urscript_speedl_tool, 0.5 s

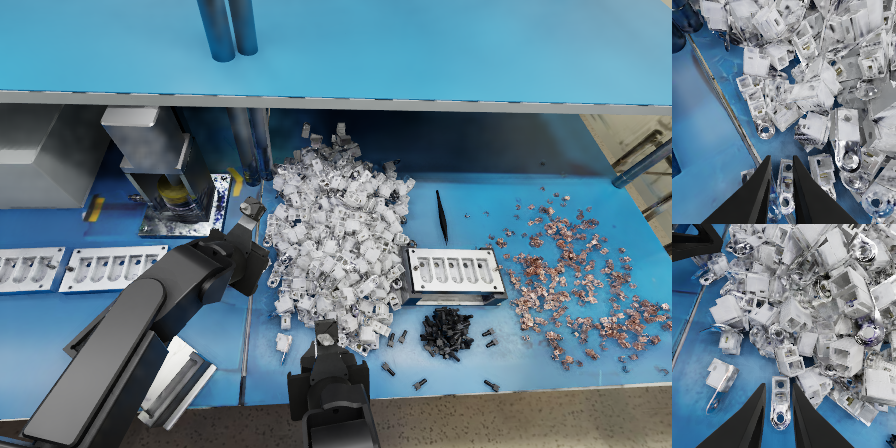R 18 504 76, -11 70 71, 99 0 15, 20. L -94 511 235, 33 76 55, 86 -1 -51, 16. Camera 553, 7 86 51, 100 -8 0

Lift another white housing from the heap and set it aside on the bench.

speedl(in_tool([0.000, 0.001, -0.001, 0.00, 0.00, 0.00]), a=5) # right
rq_move(206) # right
speedl(in_tool([0.000, 0.000, 0.000, 0.00, 0.00, 0.00]), a=5) # left
rq_move(215) # left
